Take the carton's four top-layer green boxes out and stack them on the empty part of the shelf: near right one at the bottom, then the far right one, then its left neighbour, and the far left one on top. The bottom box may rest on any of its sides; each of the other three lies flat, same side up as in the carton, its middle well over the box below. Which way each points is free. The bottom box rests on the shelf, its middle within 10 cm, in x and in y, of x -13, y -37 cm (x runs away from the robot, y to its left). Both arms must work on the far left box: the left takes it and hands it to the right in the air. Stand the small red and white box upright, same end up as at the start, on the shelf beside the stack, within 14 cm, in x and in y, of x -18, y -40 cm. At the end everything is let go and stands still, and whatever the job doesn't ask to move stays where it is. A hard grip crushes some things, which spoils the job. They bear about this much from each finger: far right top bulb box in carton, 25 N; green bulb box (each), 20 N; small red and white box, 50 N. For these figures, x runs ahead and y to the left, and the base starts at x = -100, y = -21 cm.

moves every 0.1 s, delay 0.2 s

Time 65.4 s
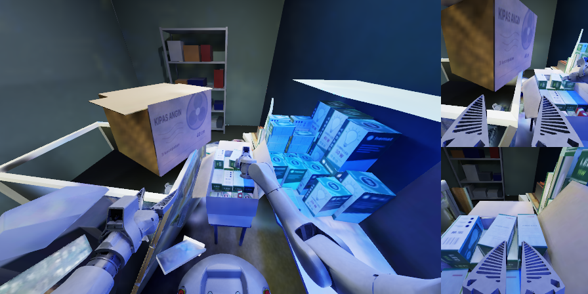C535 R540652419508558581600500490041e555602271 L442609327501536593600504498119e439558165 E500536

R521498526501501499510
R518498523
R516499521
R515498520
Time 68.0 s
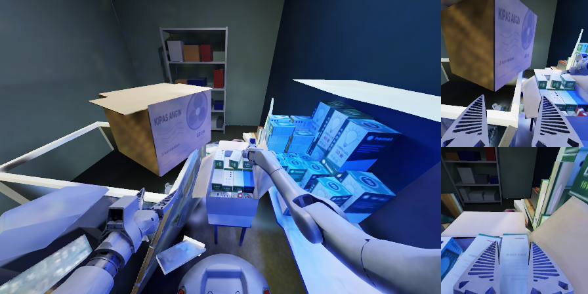C535 R553651440509557582599499490070e557592288 L442609327501536593600504498119e439558165 E500536

R501507499499499500500
R500506498
R499505499
R498507499
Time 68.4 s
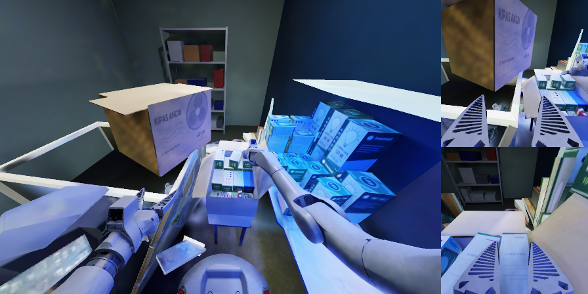C535 R554653440508557582600500491070e558592288 L442609327501536593600504498119e439558165 E500536

R498505499
R497505499
R497506499
R495505499
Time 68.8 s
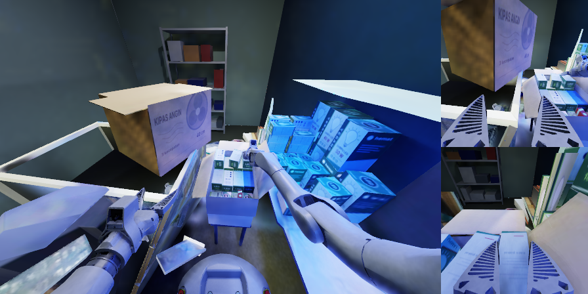C535 R554654440508557582600500491070e558592288 L442609327501536593600504498119e439558165 E500536

R494503499
R494502500
R494501500
R493501500
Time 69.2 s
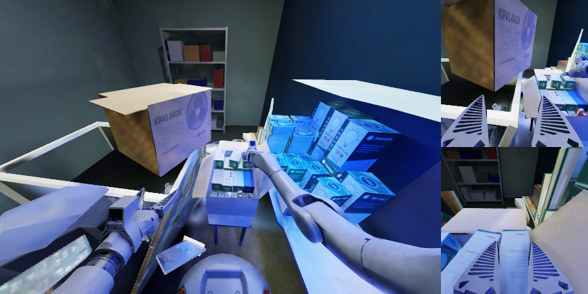C535 R553656440507557582600500491070e557592288 L442609327501536593600504498119e439558165 E500536

R494501500
R494500500
R494500499
R497502499500499500507
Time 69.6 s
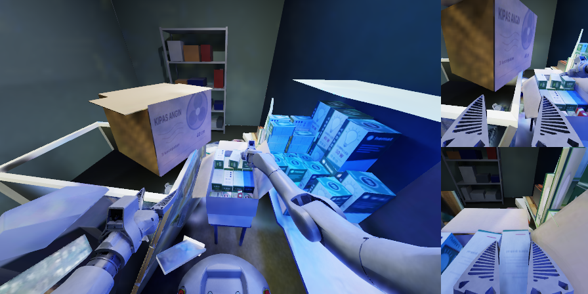C535 R552656440508557582600500491070e556592288 L442609327501536593600504498119e439558165 E500536

R500503499500499500507
R502503498
R501506498
R500508498
